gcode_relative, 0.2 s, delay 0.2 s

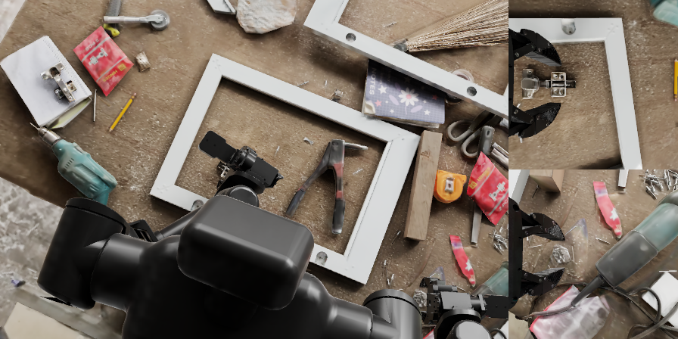R 107 -443 27, 0 0 -100, -97 -24 0, 55. L 280 110 31, 8 29 -95, 96 -26 0, 73. Camera 53 -17 1525, 16 5 -99, 28 -96 0

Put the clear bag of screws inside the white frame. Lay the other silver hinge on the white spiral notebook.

T1 G91 G1 X0.8 Y-0.6 Z-4.6 A0.0 B0.0 C0.0 S54.6
T2 G91 G1 X-0.6 Y0.2 Z-5.0 A-0.1 B0.0 C0.2 S74.0
